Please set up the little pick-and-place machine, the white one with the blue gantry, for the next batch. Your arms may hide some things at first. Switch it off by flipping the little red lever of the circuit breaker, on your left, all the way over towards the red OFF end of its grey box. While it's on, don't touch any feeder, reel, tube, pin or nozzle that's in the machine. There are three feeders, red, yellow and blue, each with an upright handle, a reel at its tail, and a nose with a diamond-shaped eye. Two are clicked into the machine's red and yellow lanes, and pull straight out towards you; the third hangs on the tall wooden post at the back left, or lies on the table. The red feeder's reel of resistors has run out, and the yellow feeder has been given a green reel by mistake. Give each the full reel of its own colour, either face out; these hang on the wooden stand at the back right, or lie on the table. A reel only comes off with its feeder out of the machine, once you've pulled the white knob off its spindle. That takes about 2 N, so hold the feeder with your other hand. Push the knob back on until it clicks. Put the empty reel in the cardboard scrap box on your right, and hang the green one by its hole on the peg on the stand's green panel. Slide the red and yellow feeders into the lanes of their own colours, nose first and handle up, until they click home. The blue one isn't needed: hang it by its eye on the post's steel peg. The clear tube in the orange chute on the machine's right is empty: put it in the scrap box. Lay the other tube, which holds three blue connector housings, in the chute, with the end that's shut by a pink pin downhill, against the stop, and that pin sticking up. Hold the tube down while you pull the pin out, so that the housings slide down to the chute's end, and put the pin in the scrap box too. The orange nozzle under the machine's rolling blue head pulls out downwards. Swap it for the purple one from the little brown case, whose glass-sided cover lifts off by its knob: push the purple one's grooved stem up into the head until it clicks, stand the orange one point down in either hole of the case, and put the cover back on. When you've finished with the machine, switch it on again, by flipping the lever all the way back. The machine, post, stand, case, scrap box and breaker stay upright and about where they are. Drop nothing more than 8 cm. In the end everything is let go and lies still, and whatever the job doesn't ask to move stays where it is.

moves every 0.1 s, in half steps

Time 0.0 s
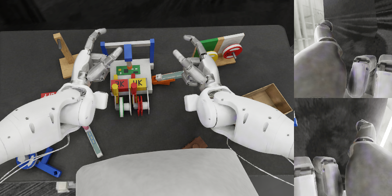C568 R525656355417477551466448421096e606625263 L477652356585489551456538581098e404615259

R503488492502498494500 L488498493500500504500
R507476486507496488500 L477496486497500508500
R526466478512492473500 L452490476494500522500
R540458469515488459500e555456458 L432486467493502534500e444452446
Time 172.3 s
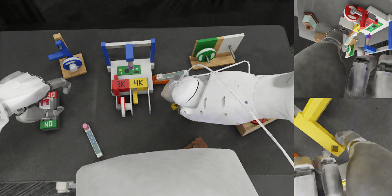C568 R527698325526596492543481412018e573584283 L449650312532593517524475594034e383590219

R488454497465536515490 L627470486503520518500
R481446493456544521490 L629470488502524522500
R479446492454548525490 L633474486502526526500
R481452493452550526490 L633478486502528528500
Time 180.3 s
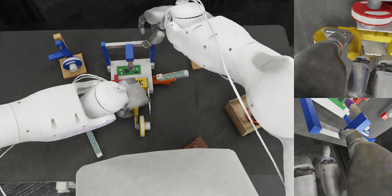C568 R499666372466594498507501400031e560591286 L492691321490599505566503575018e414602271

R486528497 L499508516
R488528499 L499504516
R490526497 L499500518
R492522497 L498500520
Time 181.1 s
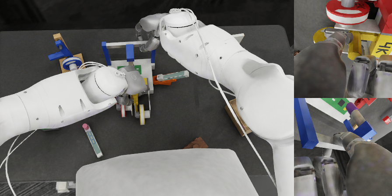C568 R496673371466594498508501400010e558598286 L491692332491600504566503576018e419603274

R500502500500500500492 L498498532
L498500528
L498500524
Re510510501 L498500520
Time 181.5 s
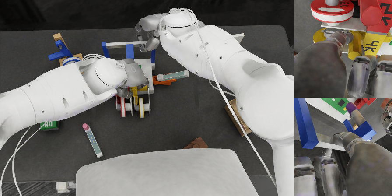C568 R496673371466594498508501400010e558598286 L491692337491600504565503576018e421603276

Re512512501 L499500516
L499500516
L499500508
L498498506
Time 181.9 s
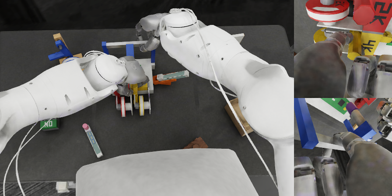C568 R496673371466594498508501400010e559599286 L491692339491600503566503575018e423604277

L498498506
L498500506
L498498506
L498498506
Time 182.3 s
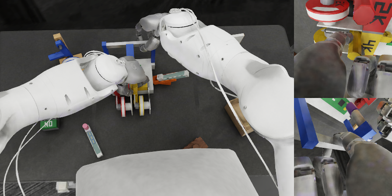C568 R496673371466594498508501400010e559600286 L491692339491600503566503575018e423604277

L498500506
L498498506
L498498506
L498500506
L498498506
L498498506
L498500506
R500502500500500500523 L498498506502498500521
R500502500500500500523 L498498506502498500521
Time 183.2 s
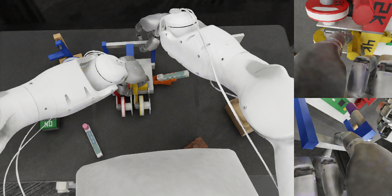C568 R496673371466594498508501400013e559600286 L491692339491600504566503575020e423604277

R500500500500500500515 L498500504502498500512
hold
hold
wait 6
R506488500 L502486498
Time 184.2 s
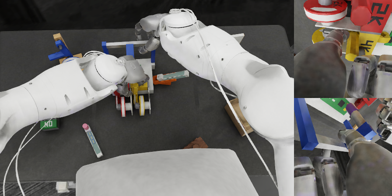C568 R496673371466594498508501400028e560599286 L490692340491599504565503576033e422603276

R510474501 L504474494
R516462501 L507458492
R518454501 L509446489500498498500
R527460494498504494500 L495446486503492488500
